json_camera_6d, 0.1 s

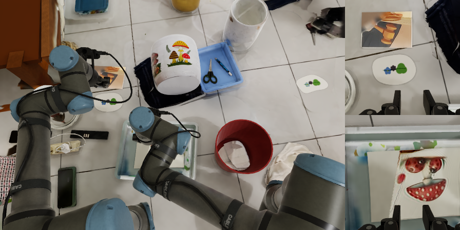R -85 116 970, 4 33 94, 100 4 -5, 32. L -303 -125 957, 4 10 99, 100 4 -4, 32. Camera 1117, -4 -33 -94
{"right": {"position": [-0.085, 0.116, 0.970], "rotation": [0.052, -0.944, 0.326, 0.998, 0.037, -0.053], "gripper": 0.032}, "left": {"position": [-0.303, -0.125, 0.957], "rotation": [0.046, -0.994, 0.102, 0.998, 0.041, -0.043], "gripper": 0.032}}

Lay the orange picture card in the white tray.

{"right": {"position": [-0.015, 0.103, 0.936], "rotation": [0.052, -0.944, 0.325, 0.998, 0.038, -0.051], "gripper": 0.031}, "left": {"position": [-0.294, -0.163, 1.019], "rotation": [0.057, -0.984, 0.171, 0.998, 0.050, -0.050], "gripper": 0.032}}
